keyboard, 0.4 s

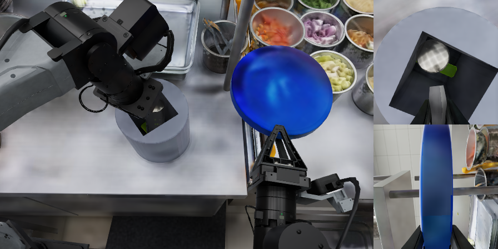R 147 428 173, 15 -2 99, -3 100 3, 24. L -86 484 264, 14 97 20, 88 -3 -47, 15. Camera 667, 0 91 41, 100 0 0

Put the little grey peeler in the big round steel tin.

R> x11 L> d10 f1 w3 x6
